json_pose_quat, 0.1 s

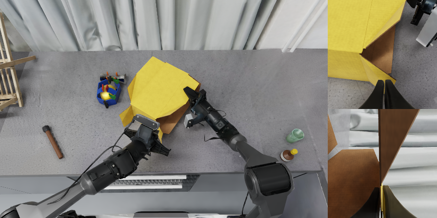R 471 -102 141, 80 60 1, -1 -1 100, 3. L 289 17 154, 64 -36 -68, -48 -88 1, 0. Camera 6 -14 864, 47 0 -88, 0 -100 0
{"right": {"position": [0.471, -0.102, 0.141], "rotation": [0.317, 0.317, 0.627, 0.637], "gripper": 0.003}, "left": {"position": [0.289, 0.017, 0.154], "rotation": [0.104, 0.889, -0.223, 0.386], "gripper": 0.000}}

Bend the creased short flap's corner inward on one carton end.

{"right": {"position": [0.472, -0.103, 0.137], "rotation": [0.313, 0.326, 0.632, 0.629], "gripper": 0.000}, "left": {"position": [0.301, 0.014, 0.139], "rotation": [0.079, 0.893, -0.218, 0.386]}}
